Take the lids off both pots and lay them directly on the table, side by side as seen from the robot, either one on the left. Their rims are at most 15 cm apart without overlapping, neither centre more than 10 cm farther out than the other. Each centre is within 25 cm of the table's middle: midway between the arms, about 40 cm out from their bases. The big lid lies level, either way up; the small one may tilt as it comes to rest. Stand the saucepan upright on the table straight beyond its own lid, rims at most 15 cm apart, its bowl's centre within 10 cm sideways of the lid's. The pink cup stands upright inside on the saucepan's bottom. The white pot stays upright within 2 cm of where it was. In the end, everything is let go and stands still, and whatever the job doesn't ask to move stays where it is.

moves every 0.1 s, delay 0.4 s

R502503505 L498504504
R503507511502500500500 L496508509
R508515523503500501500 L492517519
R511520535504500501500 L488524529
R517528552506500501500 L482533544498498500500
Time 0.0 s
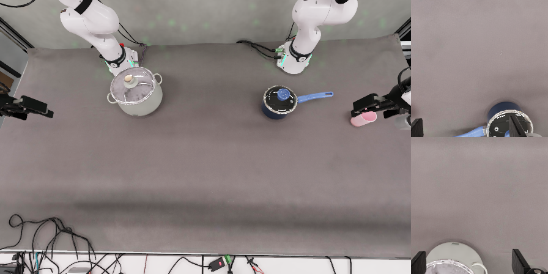C570 R366627314507599511400507498089e359571425 L614631312501600509400500506089e621570425

R520533565506501502500 L478539557497497500500
R523538575507502502500 L475545569496497500500
R524542581507502503500 L474549575496497501500
R524544584507502502495 L474551578496497501500
R525545584507502502495 L474552578496496501500
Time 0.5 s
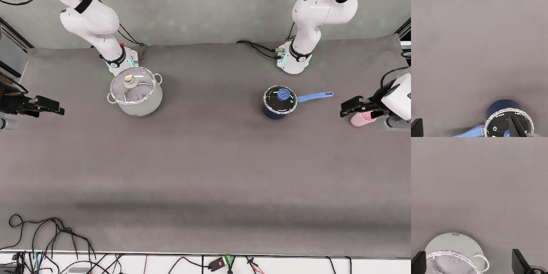C570 R369635322506598518400507497089e360570428 L611640317501599511400500507089e621569429

R525546584507502501493 L474553577496496501500
R525546583506503501500 L474553575496496502500
R524544579506503501500 L475550571496497502500
R523542577506503501500 L477547568495497502500
R521538570505502501500 L479542561495497501500
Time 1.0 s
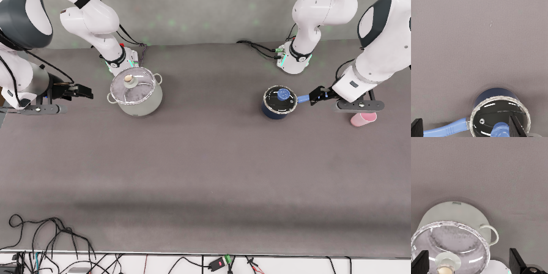C570 R377651348502595532400503497084e361567443 L602659340502599510400501505089e622567448

R520534564504502501500 L480537556495496501500
R518529555503502500500 L483531548496496501500
R516525548502503500500 L485526542496497502500
R513520539501503500500 L488520534496497502500
R511516533 L489516528496497502500
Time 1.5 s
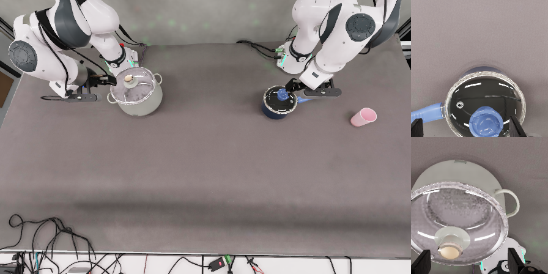C570 R385668375500590543400501498081e362567456 L592680363502600509400501504089e623568464

R510510525499503500500 L492510522496497502500
R508506519 L493506517496498502500
R507502513498502499500 L495501511497498502500
R506499508497502499500 L496498507497498502500
R505498505497502499500 L497496504497498502500
